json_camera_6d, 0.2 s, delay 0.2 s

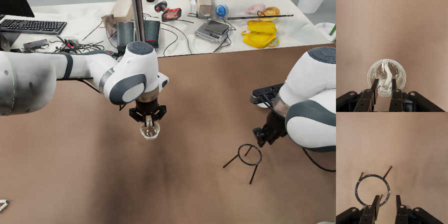R 319 97 704, 1 61 79, 96 -22 16, 30. L -73 42 837, 0 60 80, 99 -10 7, 24. Camera 811, -1 -60 -80
{"right": {"position": [0.319, 0.097, 0.704], "rotation": [-0.268, -0.764, 0.586, 0.963, -0.218, 0.155], "gripper": 0.030}, "left": {"position": [-0.073, 0.042, 0.837], "rotation": [-0.125, -0.792, 0.598, 0.992, -0.101, 0.074], "gripper": 0.024}}

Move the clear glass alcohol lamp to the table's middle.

{"right": {"position": [0.320, 0.107, 0.713], "rotation": [-0.268, -0.764, 0.587, 0.963, -0.218, 0.155], "gripper": 0.030}, "left": {"position": [-0.073, 0.048, 0.844], "rotation": [-0.125, -0.792, 0.598, 0.992, -0.102, 0.073], "gripper": 0.000}}
